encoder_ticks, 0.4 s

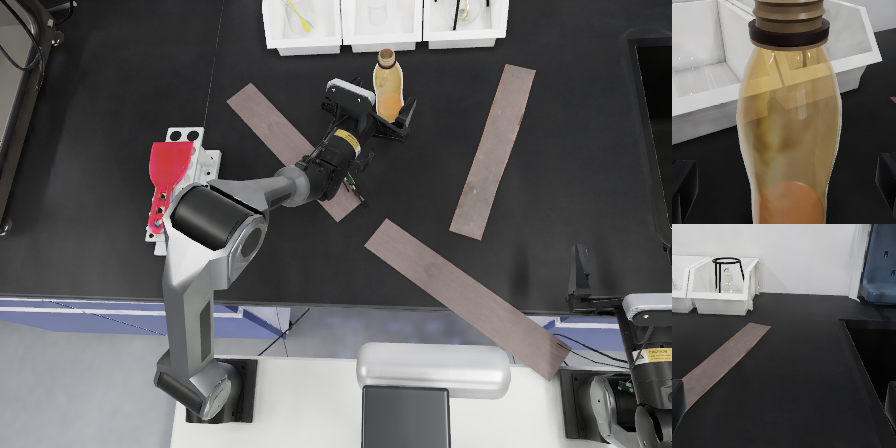R joints 2 0 1 -4 13 2, 180 -294 165, 99 2 -14, 3 -100 5, 99. L joints -28 125 -64 0 -41 -2, 497 33 91, 86 -45 -24, -46 -89 0, 87. Camera -20 -9 834, 34 14 -93, 4 -99 -14
2071,2053,2059,2002,2192,2072,99,1725,3469,1314,2046,1585,2028,87

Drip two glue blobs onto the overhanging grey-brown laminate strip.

2071,2053,2059,2002,2192,2072,99,1725,3516,1229,2046,1636,2027,84
